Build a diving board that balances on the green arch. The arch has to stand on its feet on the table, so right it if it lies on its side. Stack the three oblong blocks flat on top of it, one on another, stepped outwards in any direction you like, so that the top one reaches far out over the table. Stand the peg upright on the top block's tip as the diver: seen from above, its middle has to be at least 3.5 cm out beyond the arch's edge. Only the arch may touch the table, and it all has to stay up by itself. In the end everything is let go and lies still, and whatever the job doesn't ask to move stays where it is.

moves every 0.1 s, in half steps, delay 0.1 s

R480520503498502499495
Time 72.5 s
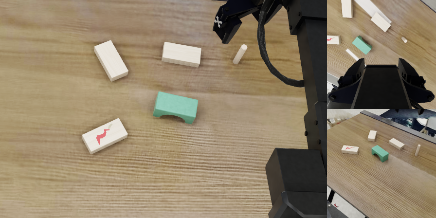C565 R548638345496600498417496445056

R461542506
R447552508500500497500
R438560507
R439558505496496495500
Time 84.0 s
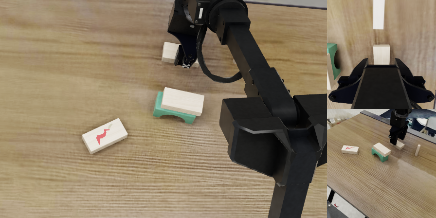C565 R538674357499600501489501401043

hold
R497514500500498500500
R494530498
R494522498500498500472
R495510496498498499472
R497502498498498499484
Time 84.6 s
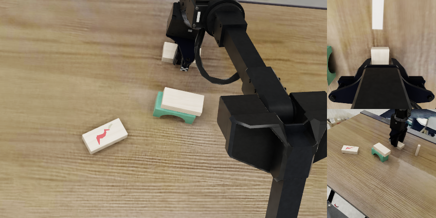C565 R538677357499600502489502401029

R498502499500498500490
R498500499500498500490
R498500499500500500490
R499470494
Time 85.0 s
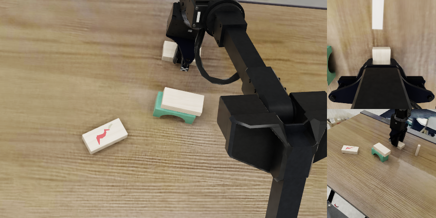C565 R538677357499600502490502401027

R500442490500502500490
R508430462500506500490
R518420439502508501490
R519432430502508501490
R512446439504506501490
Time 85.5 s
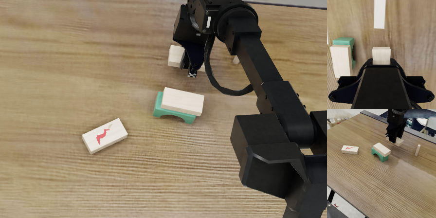C565 R539666347500600501489501401027

R512460449504506501490
R509472467504504501490
R503492475
R499506477502504501490
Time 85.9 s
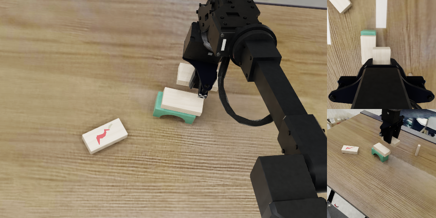C565 R541662339500600501487501401027

R498510479
R499506482
R499504487502504501490
R498502489
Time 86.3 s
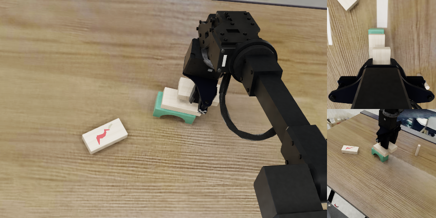C565 R541665334500600500485500401027

R498504493
R495506496
R494508498499502502490
R495504496
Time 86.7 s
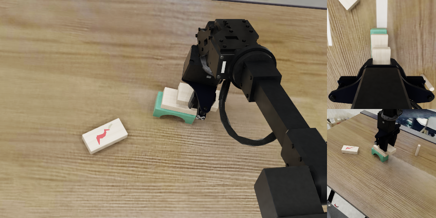C565 R541666334500600501485501401027

hold
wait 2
R496498499
R493498500
R493496502
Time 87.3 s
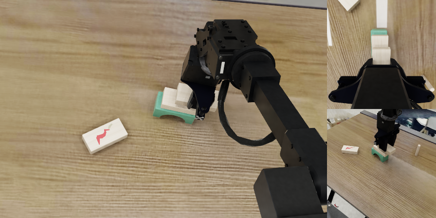C565 R541666334500600501485501401027

R495494504501500498490
R499500502
R500506497
R502504497
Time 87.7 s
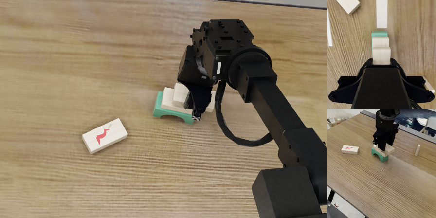C565 R540666333500600501484501401027

R500500500
hold
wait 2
R502502501
hold
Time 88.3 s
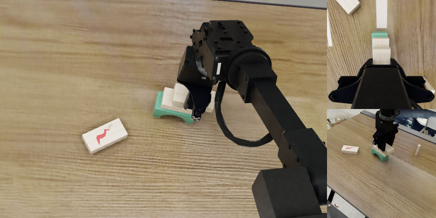C565 R540666333500600501484501401027

R500504500
R500506500
R501506498
hold
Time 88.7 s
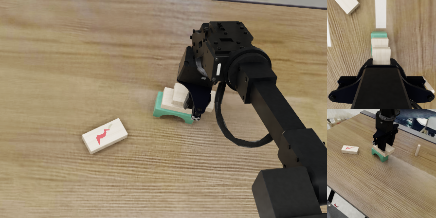C565 R540667334500600502484502401027

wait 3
R502502501
R500504503
R499504502500500500514
R500504500499500502510
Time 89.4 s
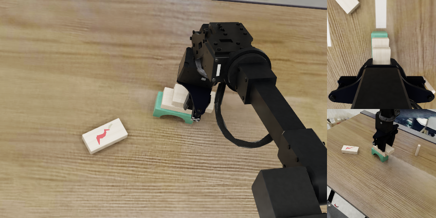C565 R540667334500600502484502401030

R500496503500500500505
R500486507504500501500
R496462505502492501500
R494440501500486500500
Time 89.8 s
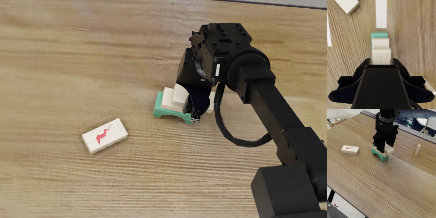C565 R540667333500600501485501401036

R478440493502474501500
R461444489504464501500
R443472476502466501508
R431492472502468501508
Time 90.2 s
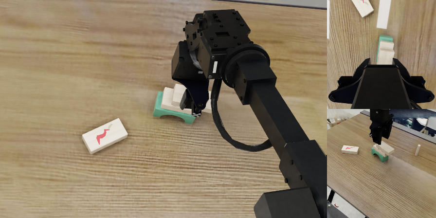C565 R535659332499600501502501400038

R442500475500472500505
R443506473500472500500
R437512471498472499500
R439512472497474500500
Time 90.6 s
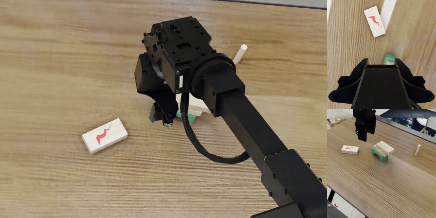C565 R524659327499600500519501402043

R443522476499470502500
R449530478500468500500
R463530480498476499500
R477530488497482500500
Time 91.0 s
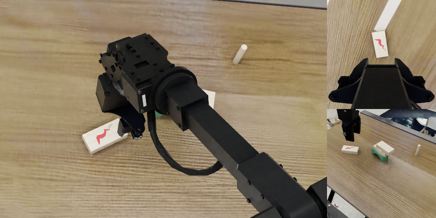C565 R513663323499600501537502407043

R488530493499486502500
R495532494497490500500
R495526494498490499500
R495520496498492499500
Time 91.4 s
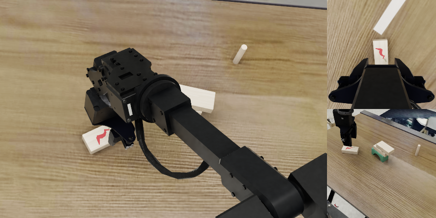C565 R511669322499600501545502411043

R495516496499492502500
R497516498499494502500
R498514496
R497514498
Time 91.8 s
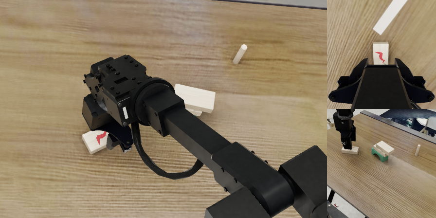C565 R510672322499600501549502413043

R497512498
R498506496
R497502498
hold
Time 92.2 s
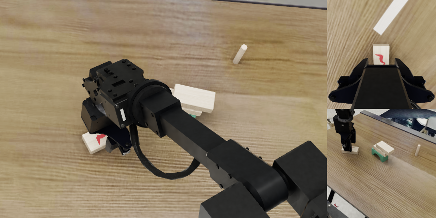C565 R510674322499600501549501413043

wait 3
R500514500500496500500
R500528500
R502524497498500499472
R502510497497500498472
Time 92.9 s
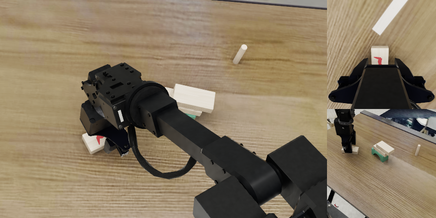C565 R510677322499600502550502414038

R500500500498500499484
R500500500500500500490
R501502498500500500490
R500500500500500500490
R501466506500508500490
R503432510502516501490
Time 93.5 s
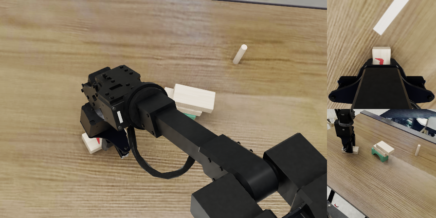C565 R510677322499600500550501413027

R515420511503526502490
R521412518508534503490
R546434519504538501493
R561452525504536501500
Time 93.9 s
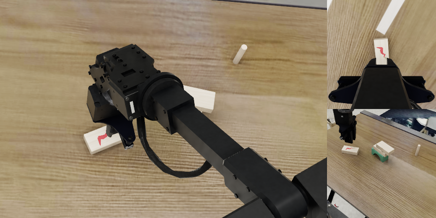C565 R514664323499600500531500405017

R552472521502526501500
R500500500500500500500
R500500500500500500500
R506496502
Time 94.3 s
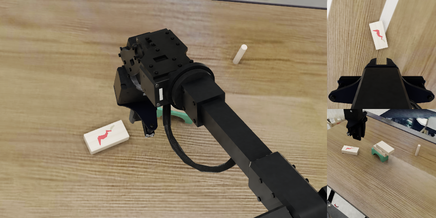C565 R519661324499600500523501403016

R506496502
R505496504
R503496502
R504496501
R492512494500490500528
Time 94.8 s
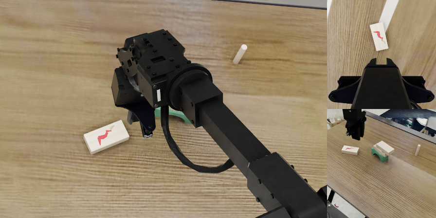C565 R519662324499600500523501403016

R477530488500476500528
R470536483500470497515
R470534483500470497500
R480524490500480500500
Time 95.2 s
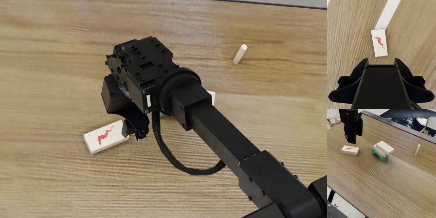C565 R515665323499600501535502406043

R488522493500490500500
R490522493
R490522493
R492520494
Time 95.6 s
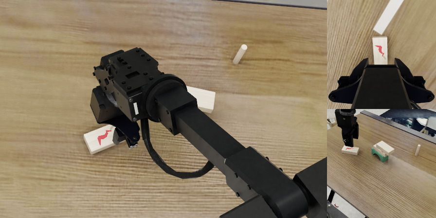C565 R512668323498600502541502409043

R494518495
R492518494498496499500
R494514495
R497512498
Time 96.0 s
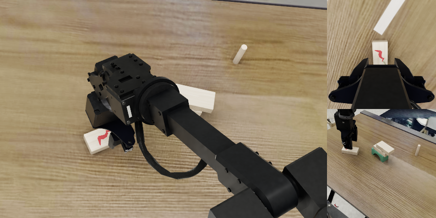C565 R511671322499600501543502410043

R498512499
R500510497
R500506497
R500504497
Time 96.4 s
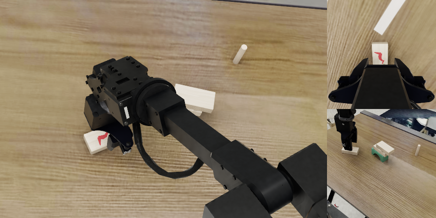C565 R511673322499600501543501410043

R500502497
hold
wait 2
R497508498
R497514498
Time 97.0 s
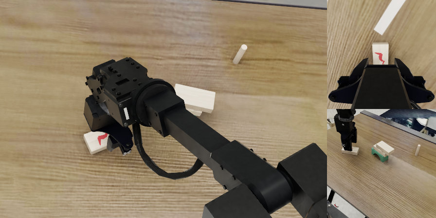C565 R511673322499600501543502410043

R496516495
R500514497
R500514500
R500516500
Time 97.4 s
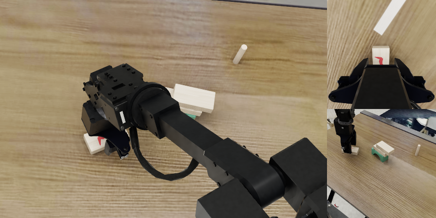C565 R510676321499600501544502410043

R500510500
R501504498500500500473
R501500498500500500473
R500498500500502500484
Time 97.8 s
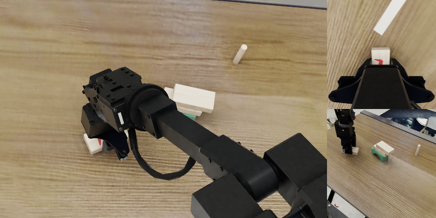C565 R510678321499600501544502410029

R500498500500502500490
R500498500500500500490
R500500500500500500490
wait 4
R498468503502506501490
R495438506503510502490
R511422513503520502490
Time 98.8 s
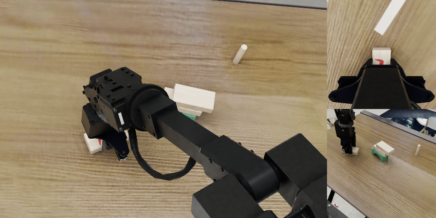C565 R511677321500600500541500409027

R523414519506530502490
R542430524504534501490
R561450528503534502490
R549470521502524501490
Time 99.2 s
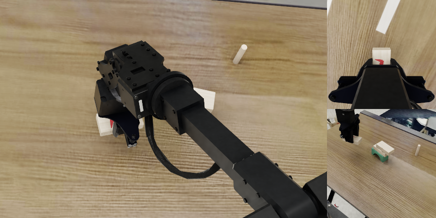C565 R515664323499600500524501403027

R553480522502522501490
R565482526502524501490
R565482526502522501490
R567484524502524501490
